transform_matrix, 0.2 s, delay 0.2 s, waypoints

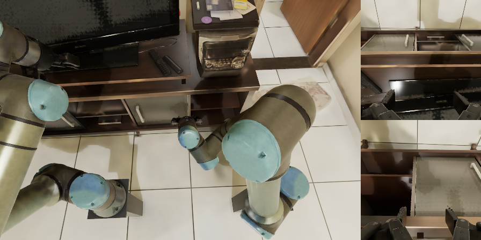R 359 -2 492, 67 1 -75, -3 100 -1, 62. L 371 407 874, 49 -1 -87, 0 100 -1, 87. Camera -129 24 1408, 46 0 -89, -4 -100 -2
right matrix: -0.745 -0.027 0.666 0.359 -0.025 1.000 0.012 -0.002 -0.666 -0.008 -0.746 0.492; gripper: 0.062
left matrix: -0.873 0.004 0.487 0.371 0.000 1.000 -0.008 0.407 -0.487 -0.007 -0.873 0.874; gripper: 0.087

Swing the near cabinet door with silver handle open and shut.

right matrix: -0.756 -0.027 0.654 0.381 -0.021 1.000 0.018 0.112 -0.655 0.000 -0.756 0.412
